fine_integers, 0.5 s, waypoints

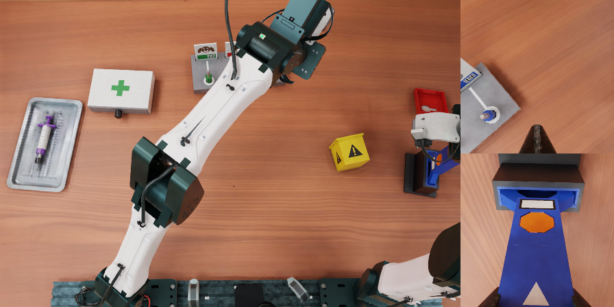R 264 -407 176, -6 -24 -97, 98 -20 -1, 36. L 469 -112 204, 50 -36 -79, -57 -82 1, 0. Camera 22 29 897, 32 1 -95, -1 -100 -1
26449,-40728,17624,23053,18816,-3099,3590,46875,-11181,20436,26673,-8303,9184,0

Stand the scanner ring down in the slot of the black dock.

25849,-40724,16824,22897,18606,-2798,2436,46862,-11281,20347,26653,-8207,9273,0
